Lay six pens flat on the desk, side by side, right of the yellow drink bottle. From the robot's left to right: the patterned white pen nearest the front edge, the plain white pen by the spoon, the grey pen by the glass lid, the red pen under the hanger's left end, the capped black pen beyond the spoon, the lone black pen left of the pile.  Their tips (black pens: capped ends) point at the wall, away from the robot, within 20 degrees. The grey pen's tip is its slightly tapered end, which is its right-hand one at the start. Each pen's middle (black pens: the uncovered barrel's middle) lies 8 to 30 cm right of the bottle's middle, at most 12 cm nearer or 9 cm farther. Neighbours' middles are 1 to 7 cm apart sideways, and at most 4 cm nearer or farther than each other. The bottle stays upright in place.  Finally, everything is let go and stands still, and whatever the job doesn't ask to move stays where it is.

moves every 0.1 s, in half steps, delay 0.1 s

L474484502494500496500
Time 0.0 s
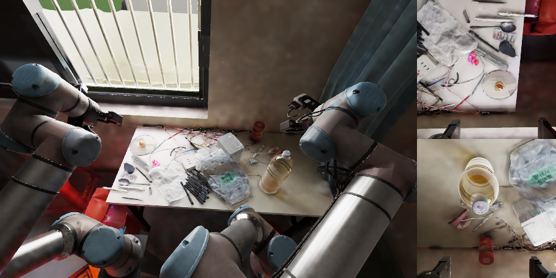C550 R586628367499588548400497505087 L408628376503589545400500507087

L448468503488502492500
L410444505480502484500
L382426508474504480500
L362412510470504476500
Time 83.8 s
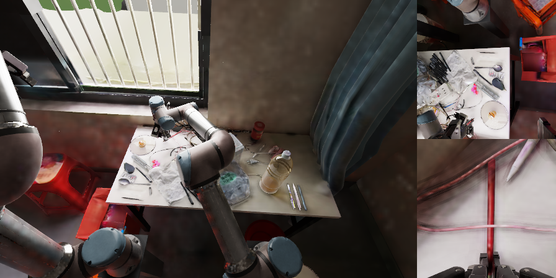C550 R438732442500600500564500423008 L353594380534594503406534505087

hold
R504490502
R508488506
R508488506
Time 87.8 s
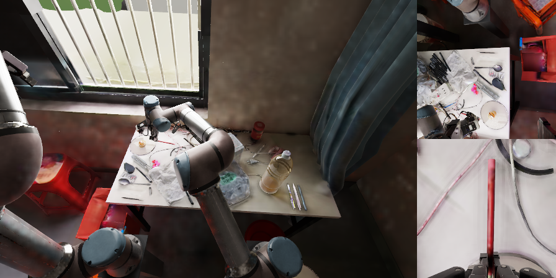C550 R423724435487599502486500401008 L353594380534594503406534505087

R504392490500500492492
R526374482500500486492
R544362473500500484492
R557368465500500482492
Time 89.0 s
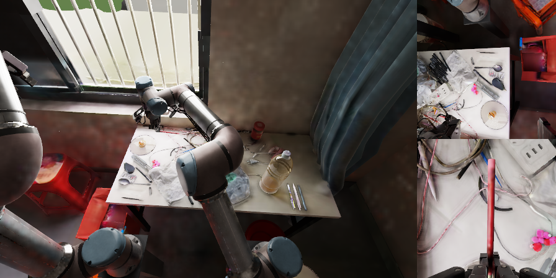C550 R435694427500600500486500401008 L353594380534594503406534505087

R502492498
R502494498
R502494498
R502494500
R500494500
R500494500
R500494500
R500494500
R500494500
R500494500
R500494500
R500494500
hold
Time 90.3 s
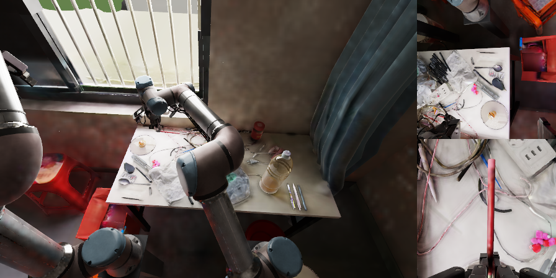C550 R435693426501600500486501401008 L353594380534594503406534505087

hold
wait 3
R512496504
R546480519500506500492
R601454538500514500492
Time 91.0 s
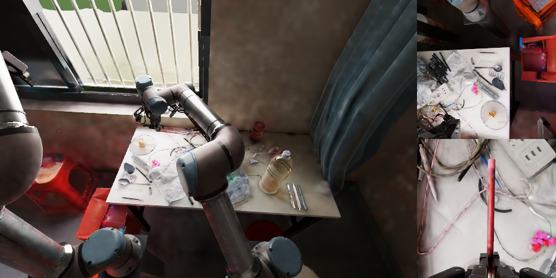C550 R435692426501600501486501401008 L353594380534594503406534505087

R671424559500524500492
R745394568498536500492
R713410555498530500492
R765390550498538500492
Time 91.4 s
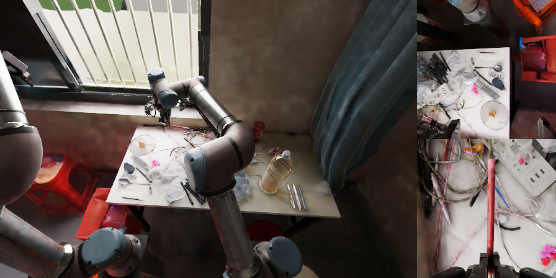C550 R453684433501600501477501403008 L353594380534594503406534505087

R701418531500528500492
R764396522500538500492
R704420511500530500492
R776398494500540500492
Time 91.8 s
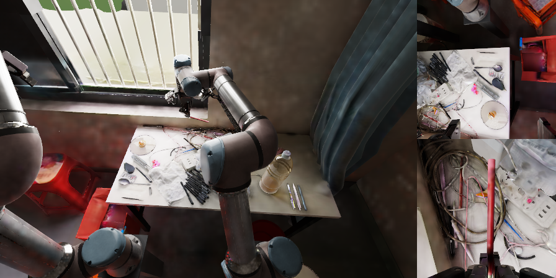C550 R481672438501600501464501407008 L353594380534594503406534505087

R716422489500532500492
R785400461500544502492
R721424462498534502492
R785406425498546502492
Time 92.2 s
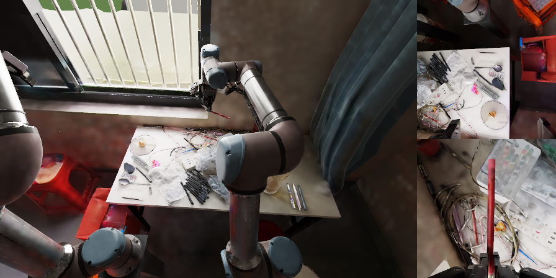C550 R511661437501600501450501413008 L353594380534594503406534505087

R719428434498536500492
R774414390500548500492
R707436409500538500492
R752426358500550500492
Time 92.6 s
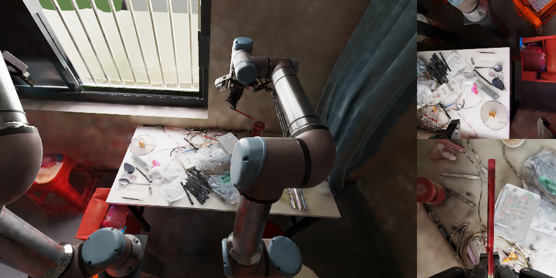C550 R541651429500600500436500423008 L353594380534594503406534505087

R690446385500538500492
R723440332498550500492
R666458365498538500492
R689456315498550500492
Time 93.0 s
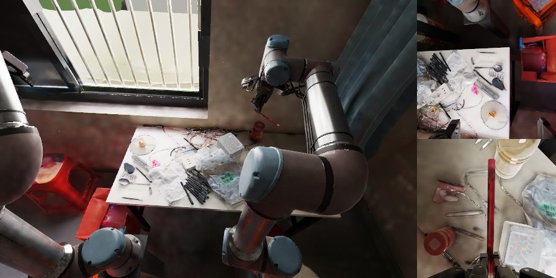C550 R567643413500600500423501436008 L353594380534594503406534505087

R638470356500538500492
R651470308500548500492
R646478272500556500492
R615486310500548502492
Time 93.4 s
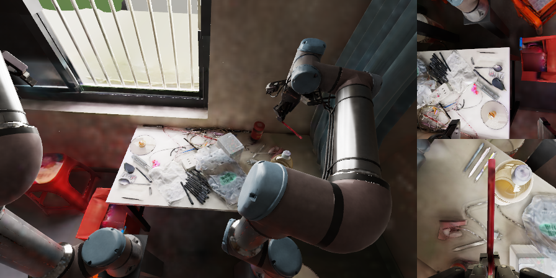C550 R587639393501600500412501452008 L353594380534594503406534505087

R603496286500554502492
R580508279500556502492
R564518271500560502492
R544528275500560502492
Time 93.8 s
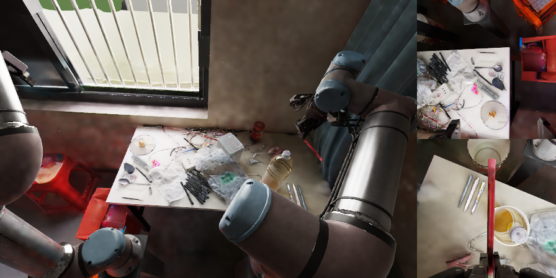C550 R601637367500600500404500473008 L353594380534594503406534505087

R525536298500556500492
R507540330500548500492
R498538366500540500492
R494532406498528500492
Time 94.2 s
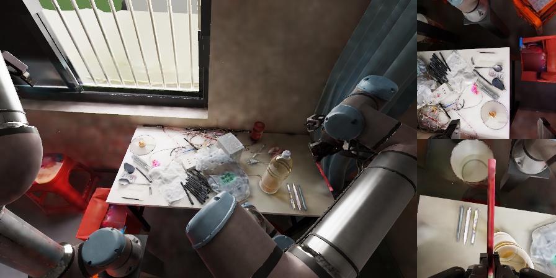C550 R605641342500600500400500496008 L353594380534594503406534505087

R495522440498518502492
R495514466498510502492
R498508482
R498504492
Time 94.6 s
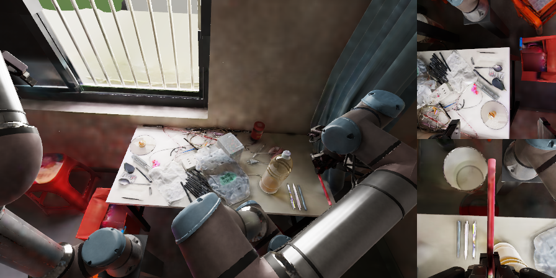C550 R605644334500600500400500505008 L353594380534594503406534505087

R500502496
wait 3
R506506504
R520518514
R544540527
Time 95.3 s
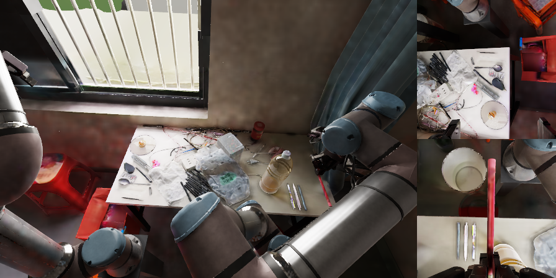C550 R605644333500600500400500506008 L353594380534594503406534505087

R573568545
R597598562
R617630574
R627660582
